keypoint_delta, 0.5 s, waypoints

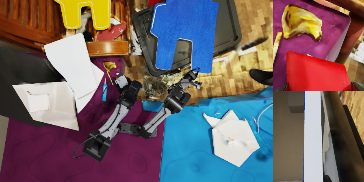R 387 951 210, 74 4 67, -3 100 -2, 10. L -142 845 129, -40 59 70, 86 -1 50, 49. Camera 951, -5 100 6, 100 5 0

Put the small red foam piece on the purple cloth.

R498526500498507502499486502 L467518451442495473520494513
